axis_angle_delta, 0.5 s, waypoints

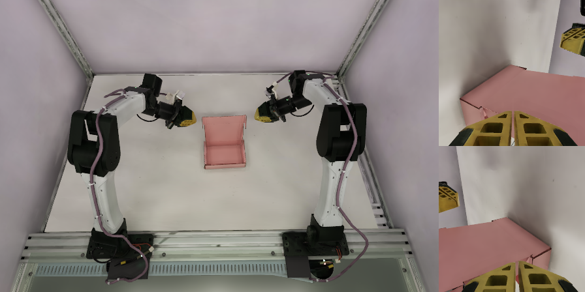R 427 -149 108, -4 84 -54, 6 -54 -84, 0. L 410 84 115, 0 -86 -51, 2 -51 86, 0. Camera -112 -3 852, 49 -1 -87, -1 -100 0

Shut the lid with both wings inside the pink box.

right position: -1.6 3.9 -0.3; rotation: 0.63 0.73 0.25 6.3
left position: -0.7 -2.8 -0.7; rotation: -0.41 0.55 -0.73 4.9
